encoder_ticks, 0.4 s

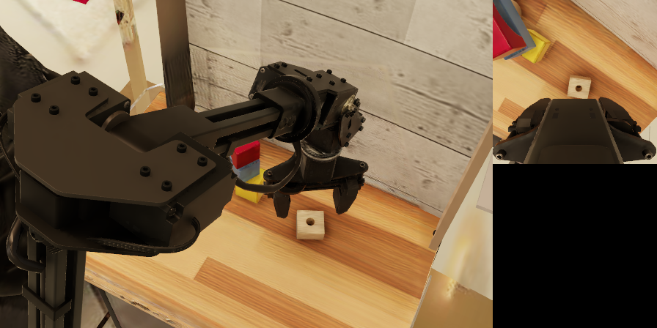R joints -12 20 16 1 56 -45, 324 -70 66, -3 1 -100, 53 -85 -2, 50. Camera -12 -155 636, 51 24 -83, 43 -90 0
1913,2281,2228,2058,2686,1531,50

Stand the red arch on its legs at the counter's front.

2014,2220,2152,2052,2808,1450,51
